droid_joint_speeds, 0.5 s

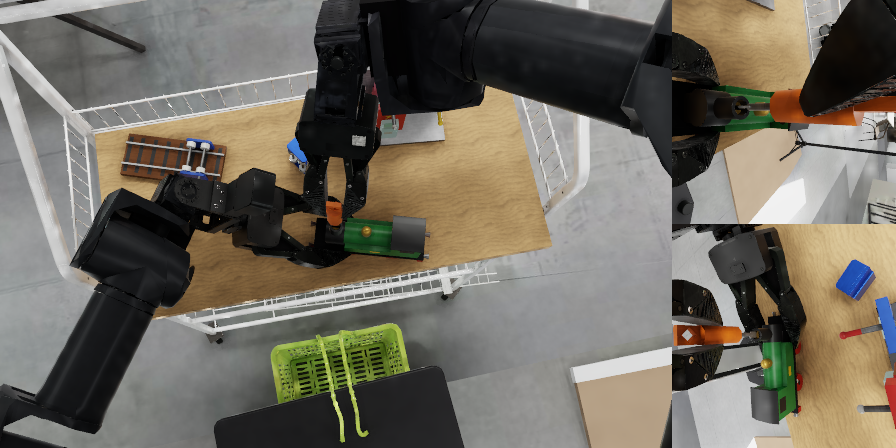R joints -111 -26 127 -79 140 32 -77, 399 -73 219, -42 14 -90, -36 -93 2, 19. L joints -36 19 -47 -76 5 8 -74, 390 -89 84, -28 -82 -50, -95 32 0, 48. Camera 205 -27 979, 23 -6 -97, -24 -97 0

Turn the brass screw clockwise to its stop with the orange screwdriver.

[-0.04, 0.07, 0.15, 0.04, -0.04, 0.08, 0.10, 1.00, 0.00, 0.00, 0.00, 0.00, 0.00, 0.00, 0.00, 0.94]
